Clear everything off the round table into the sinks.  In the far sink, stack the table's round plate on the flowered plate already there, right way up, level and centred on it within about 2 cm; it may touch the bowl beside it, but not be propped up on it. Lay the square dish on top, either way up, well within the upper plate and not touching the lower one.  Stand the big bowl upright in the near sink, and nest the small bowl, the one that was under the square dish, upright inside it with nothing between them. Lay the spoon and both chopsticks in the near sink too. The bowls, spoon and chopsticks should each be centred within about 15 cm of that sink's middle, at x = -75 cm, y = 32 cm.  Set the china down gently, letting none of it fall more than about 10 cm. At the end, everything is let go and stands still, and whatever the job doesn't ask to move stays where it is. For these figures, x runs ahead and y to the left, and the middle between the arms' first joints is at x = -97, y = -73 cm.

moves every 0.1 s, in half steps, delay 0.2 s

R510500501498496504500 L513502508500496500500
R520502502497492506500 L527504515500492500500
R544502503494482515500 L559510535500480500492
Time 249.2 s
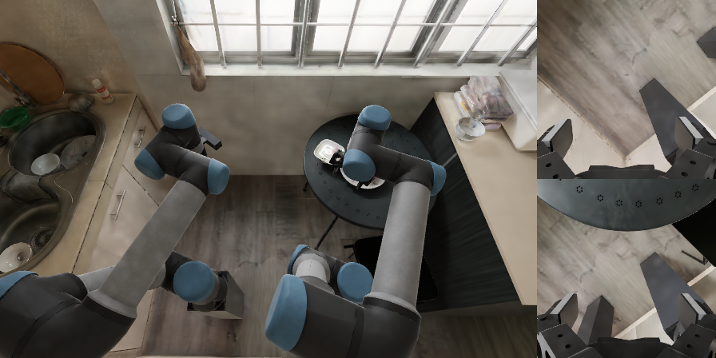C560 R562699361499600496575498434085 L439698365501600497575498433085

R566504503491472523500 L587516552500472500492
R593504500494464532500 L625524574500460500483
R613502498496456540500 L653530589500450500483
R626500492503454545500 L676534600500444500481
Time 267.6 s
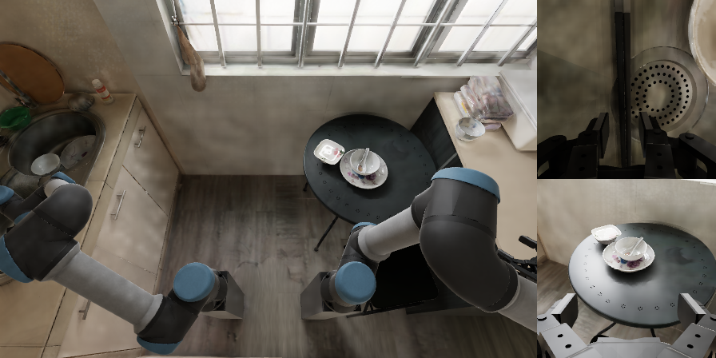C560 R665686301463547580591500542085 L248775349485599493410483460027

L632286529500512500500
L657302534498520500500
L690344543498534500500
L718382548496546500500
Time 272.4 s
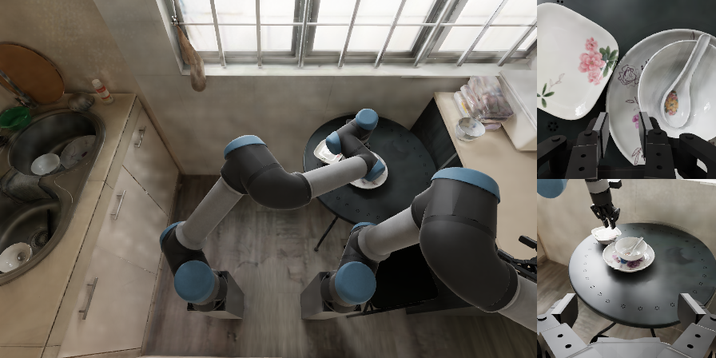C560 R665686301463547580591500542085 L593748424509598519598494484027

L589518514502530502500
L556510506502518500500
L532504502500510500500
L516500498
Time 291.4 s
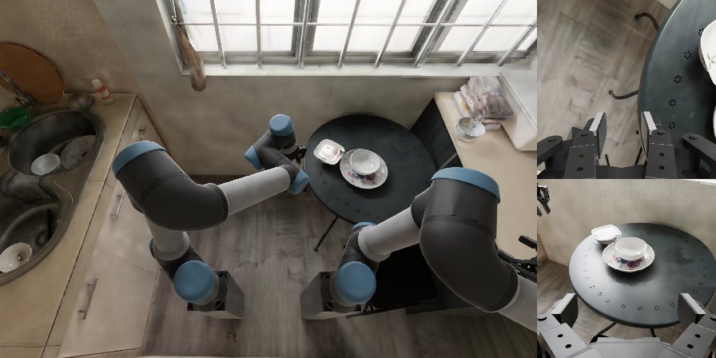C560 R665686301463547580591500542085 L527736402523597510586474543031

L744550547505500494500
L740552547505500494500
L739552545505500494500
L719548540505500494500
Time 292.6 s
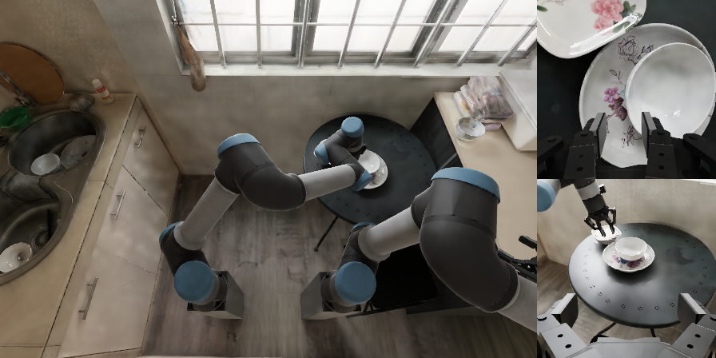C560 R665686301463547580591500542085 L593751416528595514585468543031

L504498498
hold
hold
L496498500
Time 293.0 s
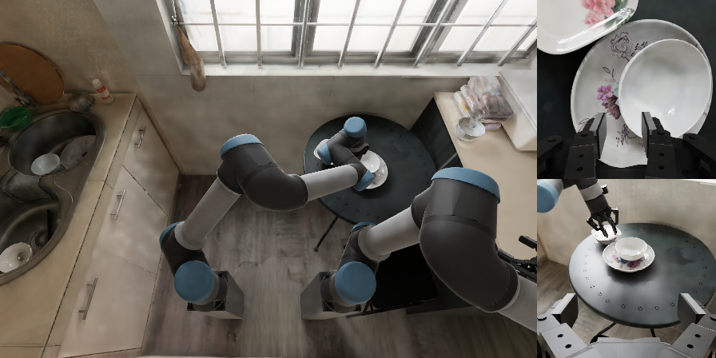C560 R665686301463547580591500542085 L595751416529595514585468542031

L496498500
L496500500
L496498500
L496498500
L498496500
L500496502
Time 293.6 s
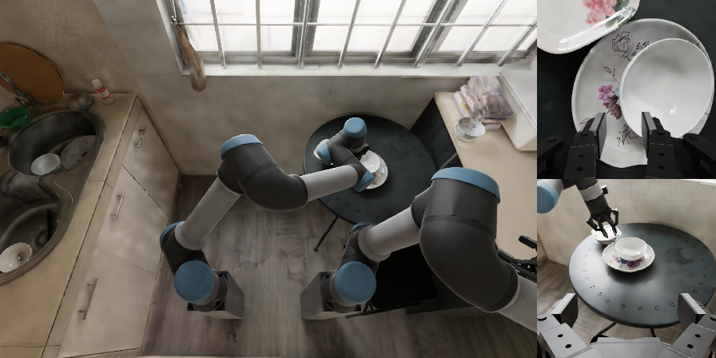C560 R665686301463547580591500542085 L595751416528595514585469542031

L500496502
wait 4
L504514502
L508526505
L515558510
L521588512
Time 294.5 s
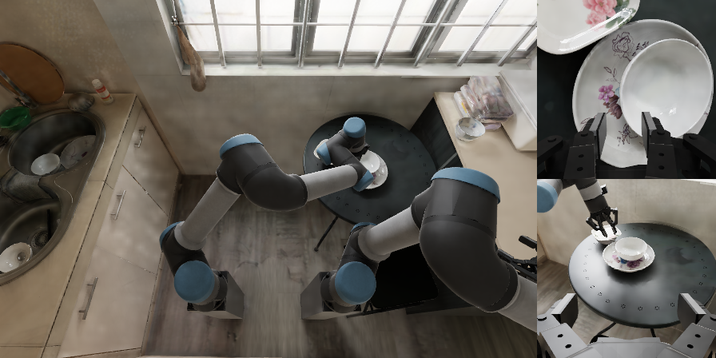C560 R665686301463547580591500542085 L595751416529595514585468542031

L525606515
L527614515
L525602513
L523588511
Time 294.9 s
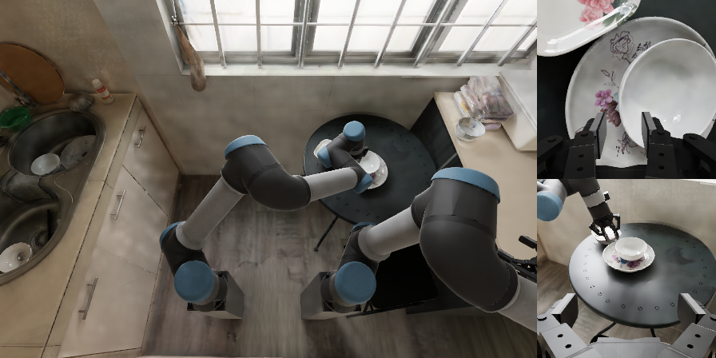C560 R665686301463547580591500542085 L597758417529595514585468542031

L515564508
L511544505
L506530501
L504520500
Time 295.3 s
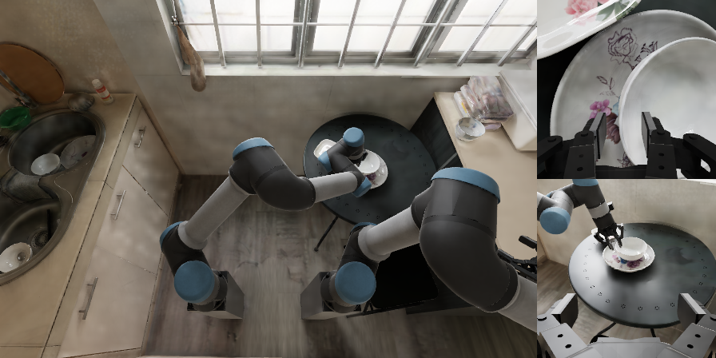C560 R665686301463547580591500542085 L599768418529595514585468542031

L502516498
L502514498
L502512498500498500469
L502510498500498500469
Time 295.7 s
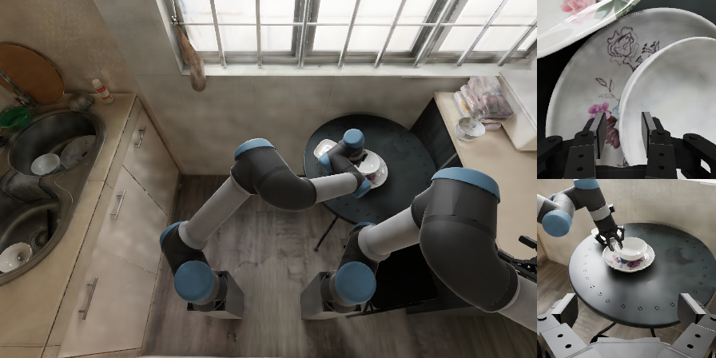C560 R665686301463547580591500542085 L600770419529595514585468542031

L502506500500498500469
hold
L502500498500500500479
L502498498500500500494
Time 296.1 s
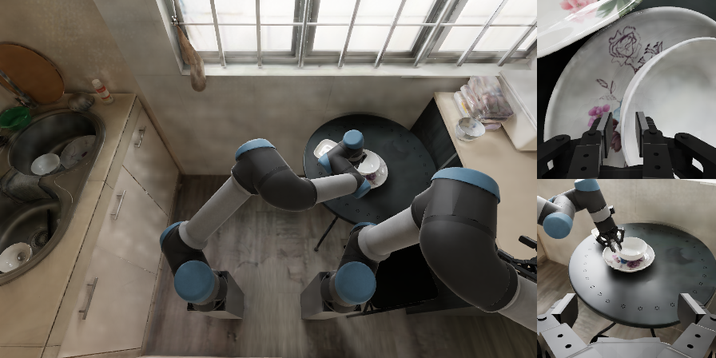C560 R665686301463547580591500542085 L600771419529595514584468543014

L500484498500502500494
L500470498500502500494
L500442500
L500416500
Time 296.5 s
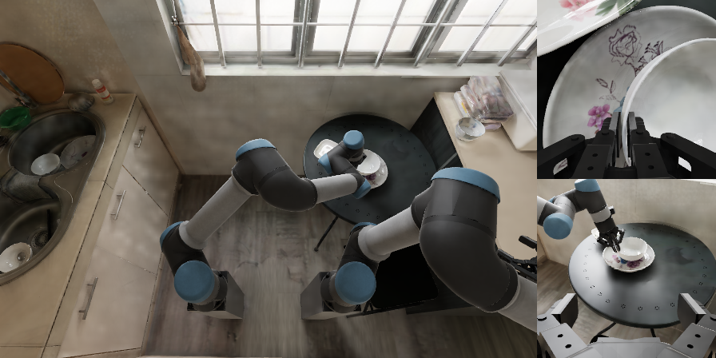C560 R665686301463547580591500542085 L600772419529595514584468543006

L502408500
L502408500
L502428500
L502446500
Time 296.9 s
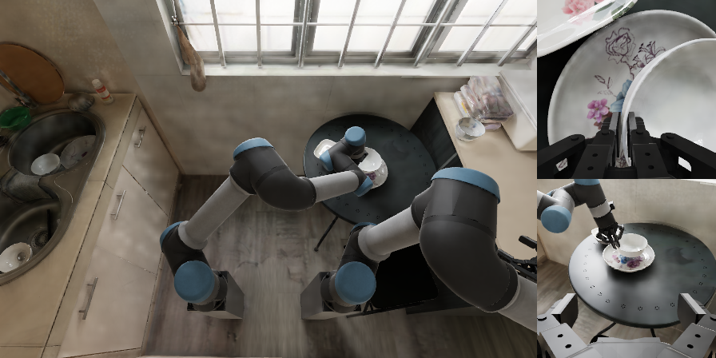C560 R665686301463547580591500542085 L600765419528595514585469543006

L502462502
L502474502
L502480502
L502488500
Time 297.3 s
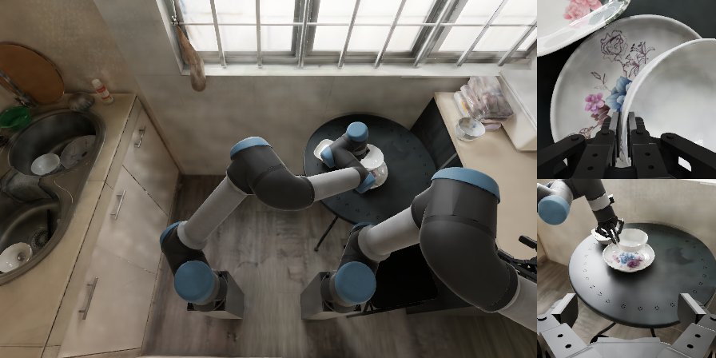C560 R665686301463547580591500542085 L600760418528595514585469543006

L500496500
hold
L498504502
L498506502
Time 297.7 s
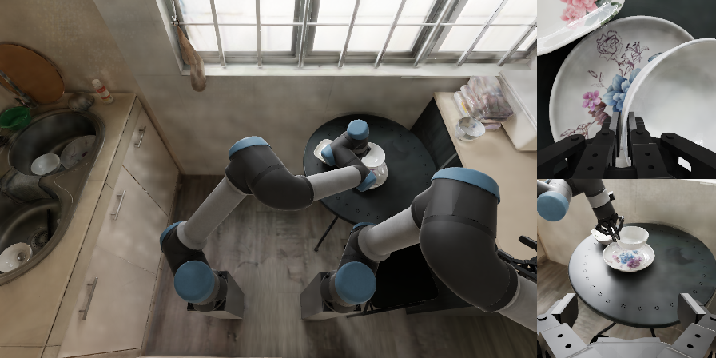C560 R665686301463547580591500542085 L600757419529595514585468542006

L498506500
L498506500
L498508500
L498508500
L498506500
L498506500
L498506500
L498506500
L498504500
hold
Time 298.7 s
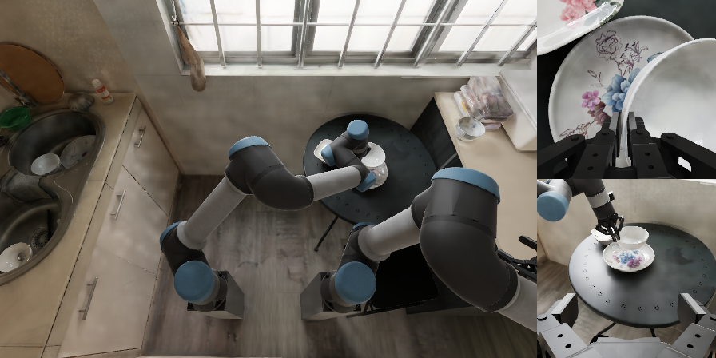C560 R665686301463547580591500542085 L600757419529595514585468542006

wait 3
L488490499
L474482495
L445458490
L417432483
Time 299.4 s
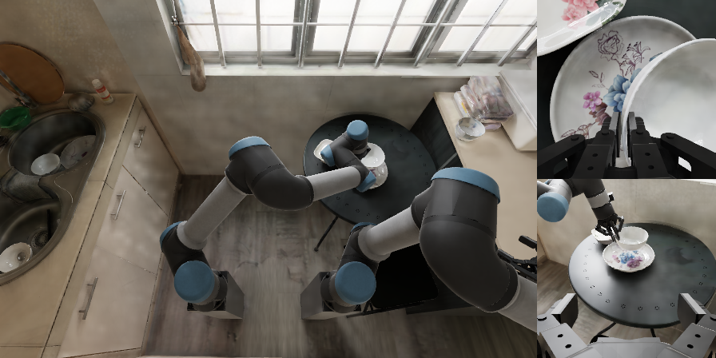C560 R665686301463547580591500542085 L599758418529595514585468543006

L378410474502492498494
L345394467502486498494
L311396461502472498494
L290404457502460498494
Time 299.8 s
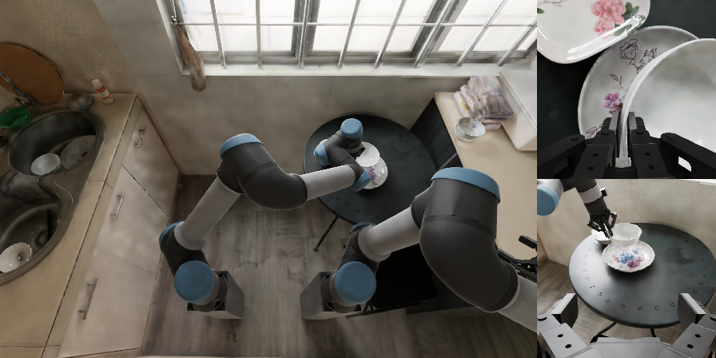C560 R665686301463547580591500542085 L590753417528595514585469544006

L272418453502446498494
L262430449502436498494
L256440451502430498494
L252448452500426498494
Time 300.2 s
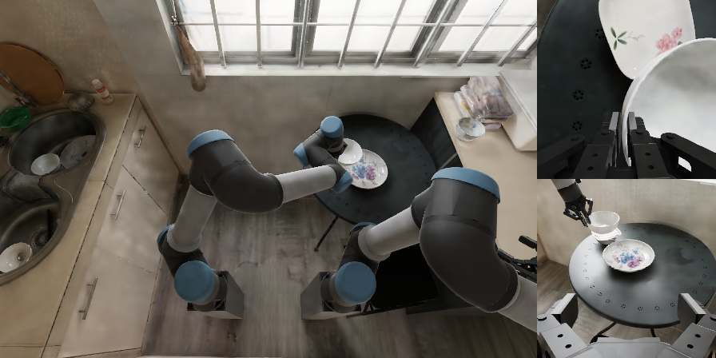C560 R665686301463547580591500542085 L566742412525595518577469556006

L249454456500426498494
L247458462500426498494
L246462468502428498494
L246466472502430500494
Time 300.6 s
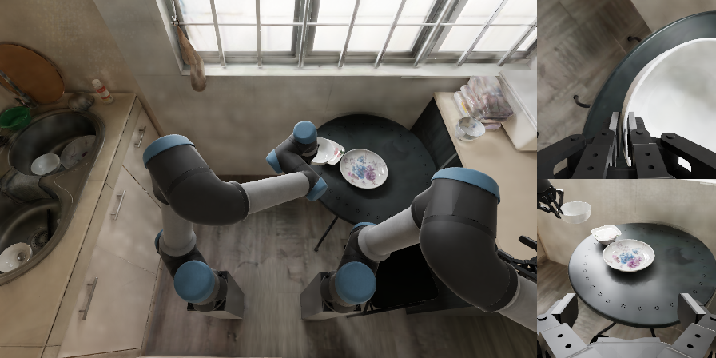C560 R665686301463547580591500542085 L536736406518595525557469576006

L243472479502432500494
L242476483500434500494
L242480489500436500494
L241482491500436498494
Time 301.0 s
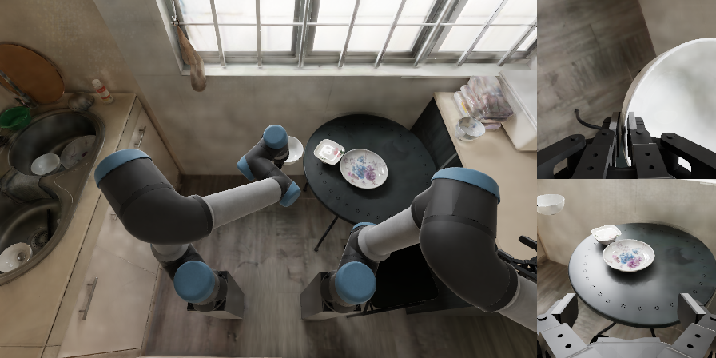C560 R665686301463547580591500542085 L506733403510595529533469589006

L241484491500438498494
L242484489502438498494
L242484485502440500494
L242484481502440500494
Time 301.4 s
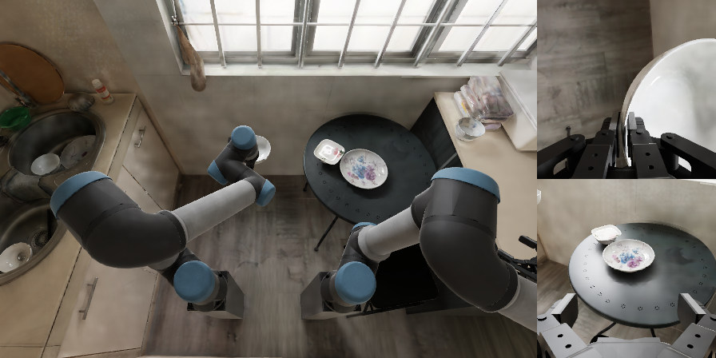C560 R665686301463547580591500542085 L475731402502595531508469595006

L243484477500440500494
L243484475500440500494
L244486472500440500494
L244486468500440500494
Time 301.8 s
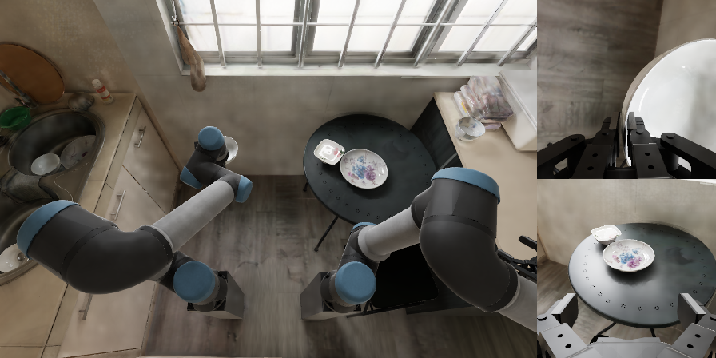C560 R665686301463547580591500542085 L444730401494595530484469594006

L245486462500440500494
L245486458500442500494
L248484452502442498494
L248486448502444498494
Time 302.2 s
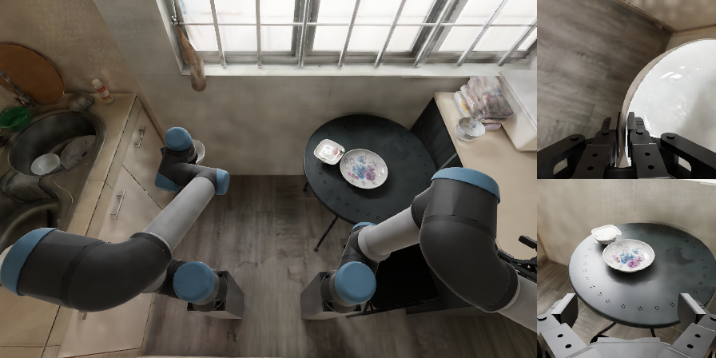C560 R665686301463547580591500542085 L413729397487595527461470587006

L251486444502446498494
L253486440502448500494
L256488435502450500494
L256488431502452500494
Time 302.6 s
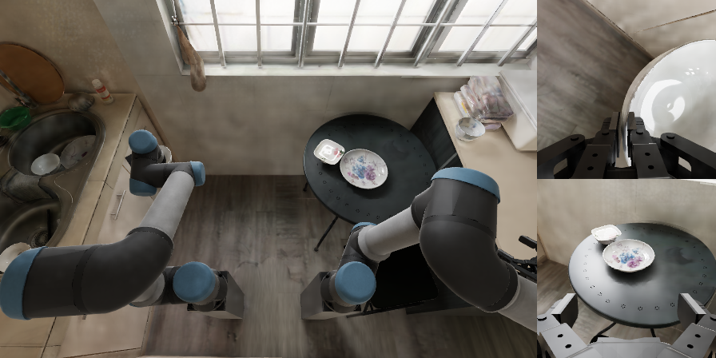C560 R665686301463547580591500542085 L382728391481595523441470575006

L259490425502454500494
L261490421502454500494
L263490419502456500494
L264490417502456500494
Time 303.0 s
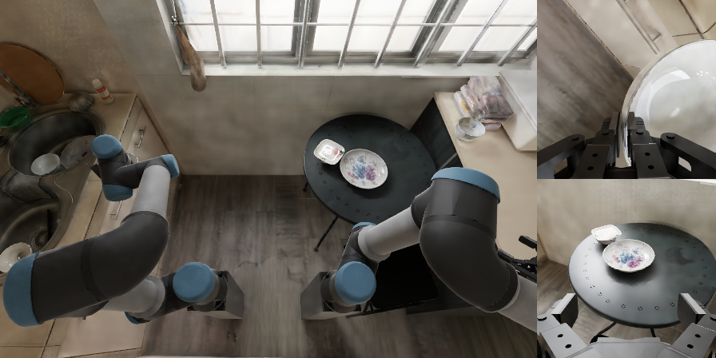C560 R665686301463547580591500542085 L353728383477595519427470562006

L264490417502456500494
L264492415500456500494
L262492415500458500494
L262492413500458500494
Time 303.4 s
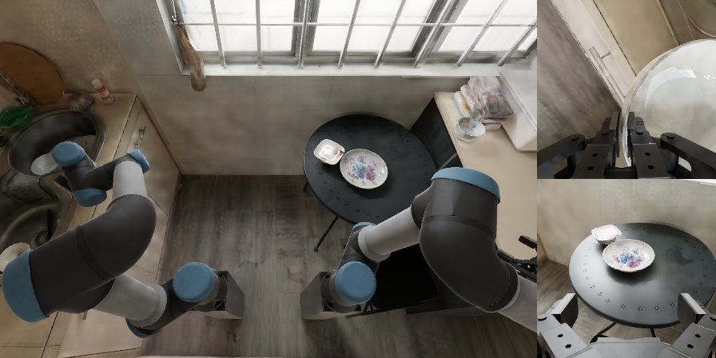C560 R665686301463547580591500542085 L325727373474595514417470547006

L264502417500460500494
L265510420502460500494
L276540433502468500494
L287566446502474500494
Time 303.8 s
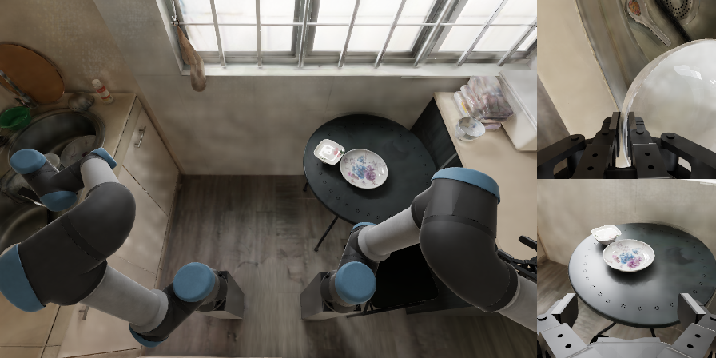C560 R665686301463547580591500542085 L297727362472596509410471531006

L307596462502482500494
L326618477500490502494
L340632488
L351638498
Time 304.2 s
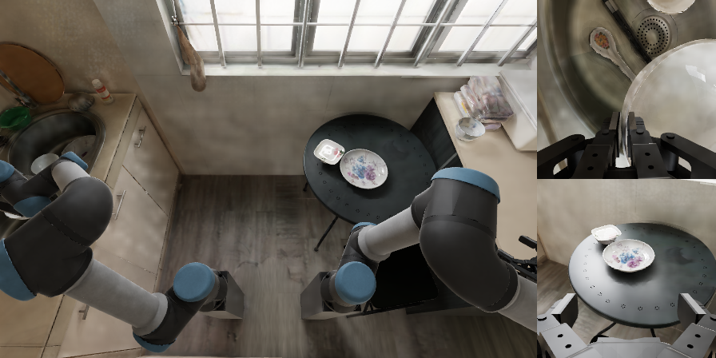C560 R665686301463547580591500542085 L272735355471596506407471520006

L363638503
L372636508
L386632510
L400630509
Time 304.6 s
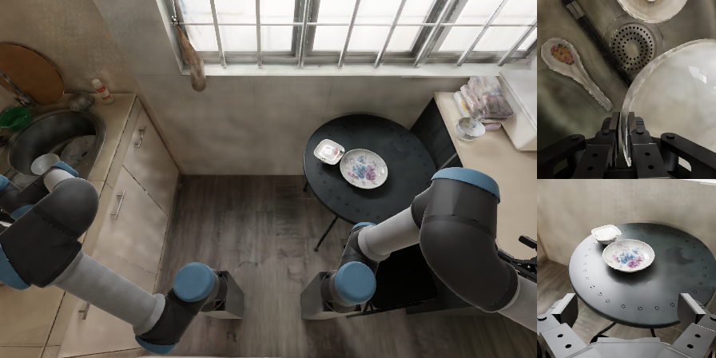C560 R665686301463547580591500542085 L254751354471596504406471519006

L425620508
L445610508
L465590506
L477572506
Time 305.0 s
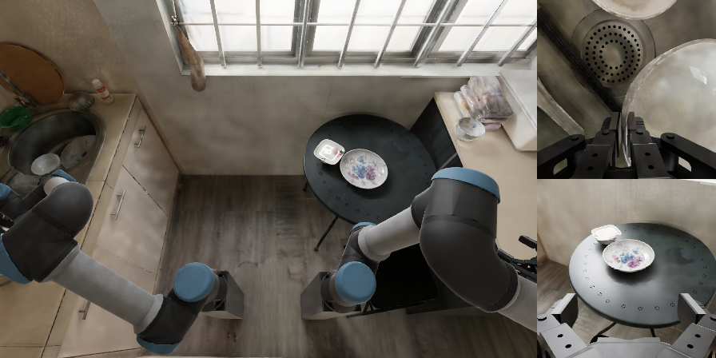C560 R665686301463547580591500542085 L242768355471596504406471519006

L485548504
L491528505
L493512505
L496504504
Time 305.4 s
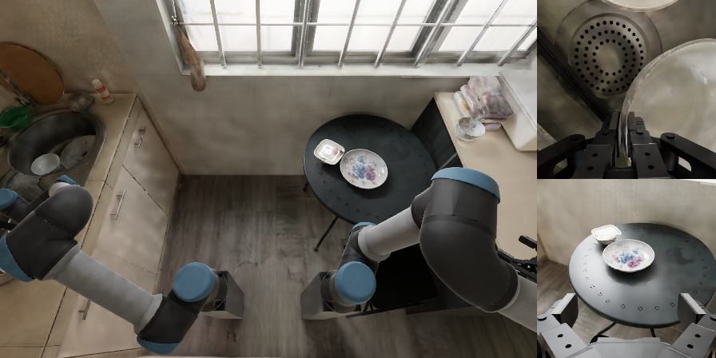C560 R665686301463547580591500542085 L239777355471596504406471519006

L498502504
L498502504
hold
hold
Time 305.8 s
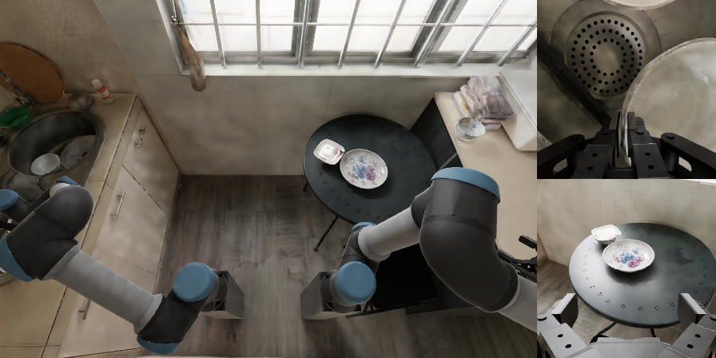C560 R665686301463547580591500542085 L239778355470595505406470519006

L500502502502500500519
L500502502502500500519
L500502502502500500519
L500502502500500498519
L504488500500500498514
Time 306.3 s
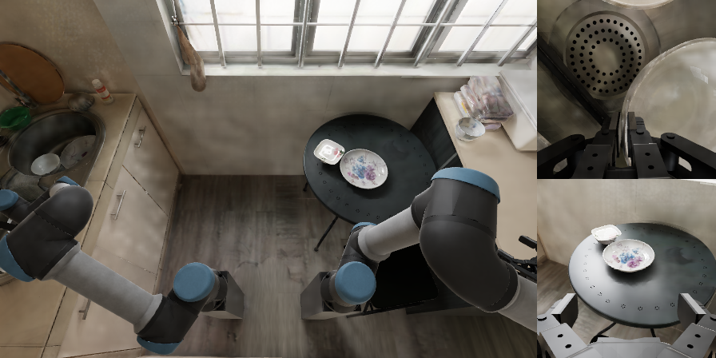C560 R665686301463547580591500542085 L238778355470595505407470519009

L510472499
L522434498
L533400496
L559360494
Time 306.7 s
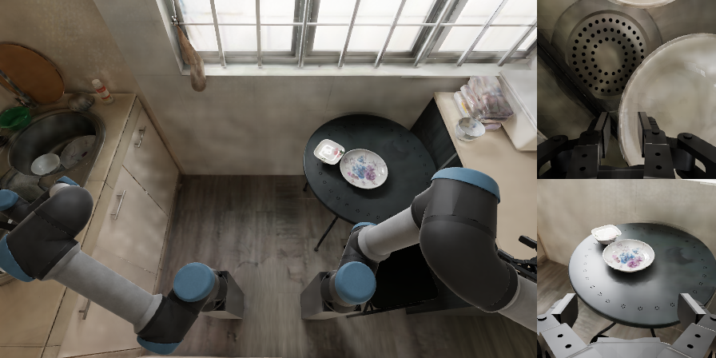C560 R665686301463547580591500542085 L239778355471596505406471519025

L583332495
L609314496
L629302496500504502500
L654314509502508504500
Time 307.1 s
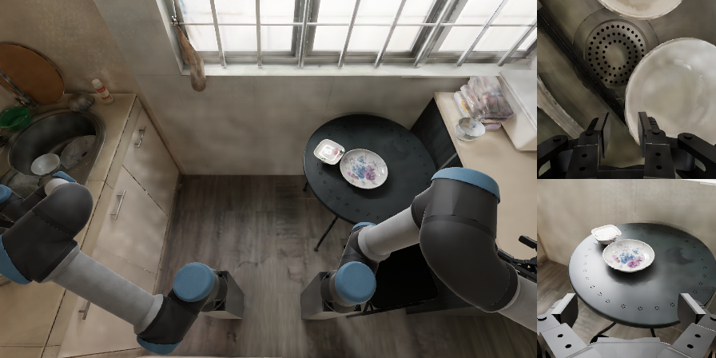C560 R665686301463547580591500542085 L245765354471596505406471518025

L675328521502514504500
L699366542502522504500
L715400558503530506500
L727432574503536506500
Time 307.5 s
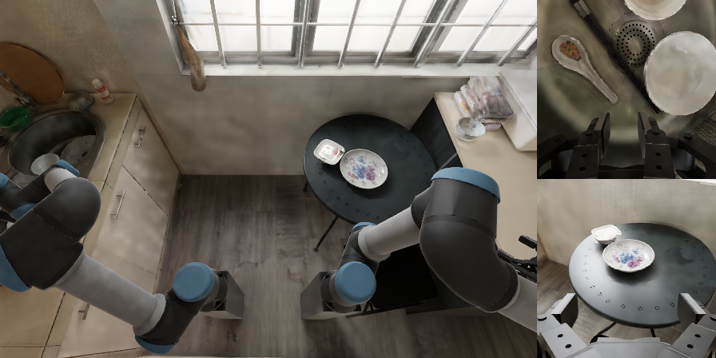C560 R665686301463547580591500542085 L262743355471595506407470521025

L734454584503540508500
L737468591505542509500
L739476595505544509500
L739480595505544509500
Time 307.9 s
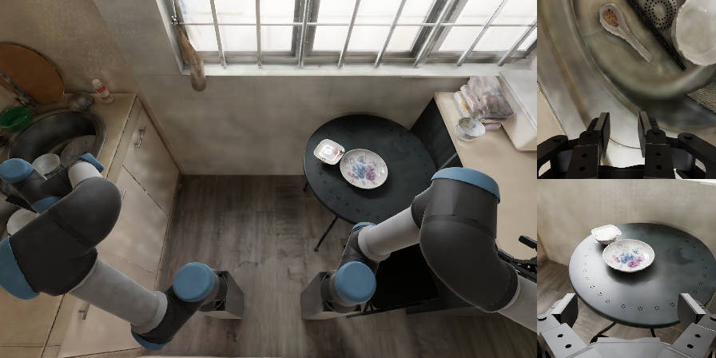C560 R665686301463547580591500542085 L288734363470595511411468533025

L739482595505544509500
L739484595505546509500
L739484595505546507500
L739486593505546507500
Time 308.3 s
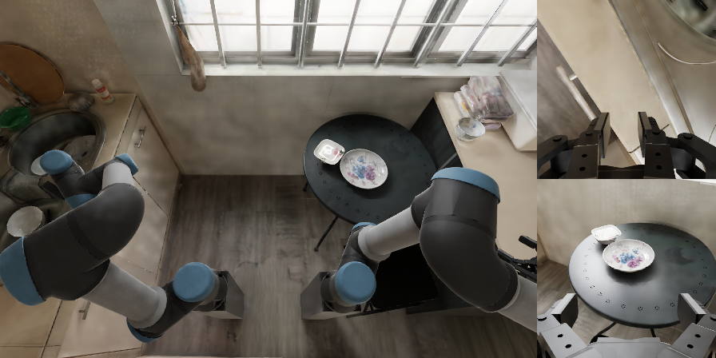C560 R665686301463547580591500542085 L317732375470594518419465548025

L739486593505546507500
L742490589505548507500
L742492587507550507500
L744494583507552507500
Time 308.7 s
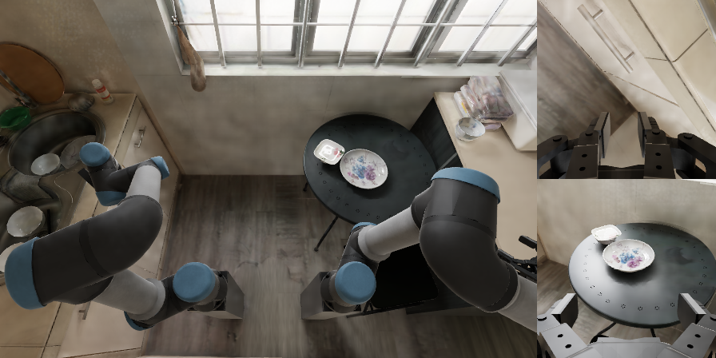C560 R665686301463547580591500542085 L345731387472593525431462561025

L747496580509554507500
L747500576509556507500
L747502574509556505500
L750506568511558505500
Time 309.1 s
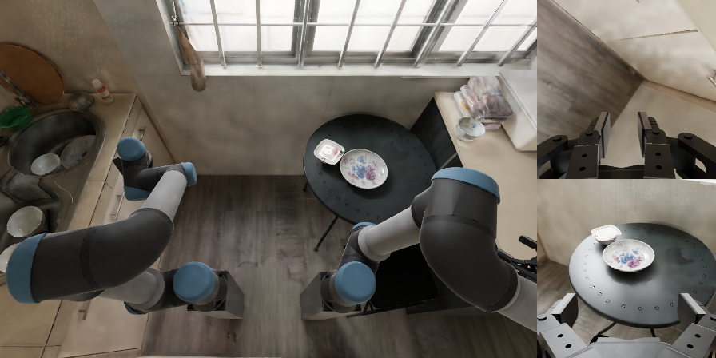C560 R665686301463547580591500542085 L374731397476591533446459573025

L750508564511560505500
L753508556512562503500
L754508548512562503500
L757510539512562503500
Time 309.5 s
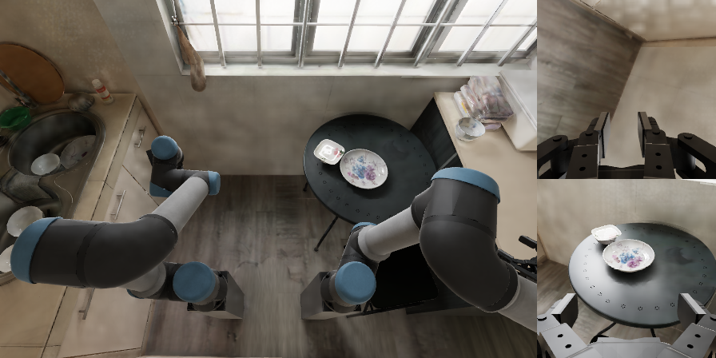C560 R665686301463547580591500542085 L404732406483589542466455582025

L758512529512564501500
L760512519512564501500
L759514509512564501500
L760514497512564499500
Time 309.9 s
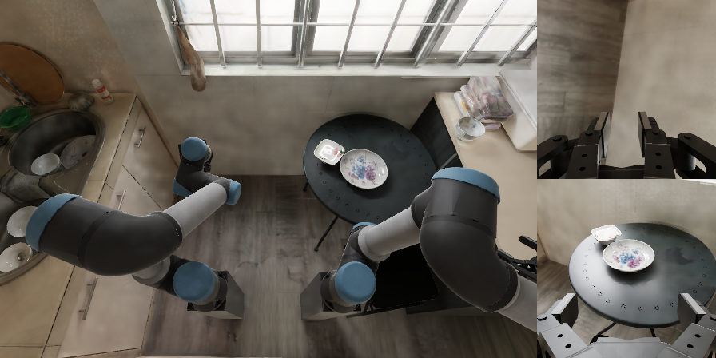C560 R665686301463547580591500542085 L434734411494587549488451586025

L759514489512564499500
L760518483512564499500
L760522479510564497500
L760526479510564497500
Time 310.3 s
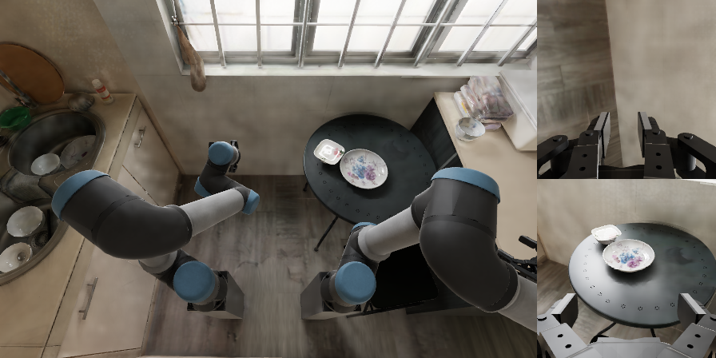C560 R665686301463547580591500542085 L465736412507585553511447584025

L760530479511564495500
L758536480511564495500
L756542480511562493500
L754548480511562493500
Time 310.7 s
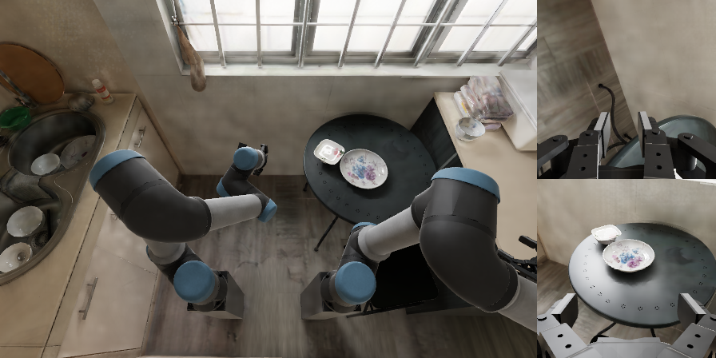C560 R665686301463547580591500542085 L495739410522583552531444576025

L752552480509562493500
L750556481509560493500
L748560481509560493500
L746562481509560491500
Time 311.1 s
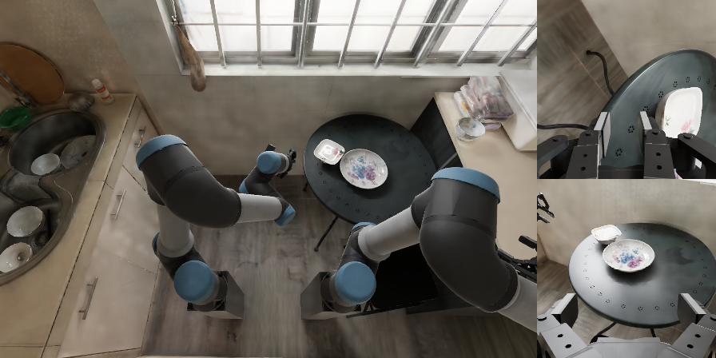C560 R665686301463547580591500542085 L525745408537580547548440564025

L744562481509560491500
L723556483507556491500
L705552483507550493500
L665540486507540495500
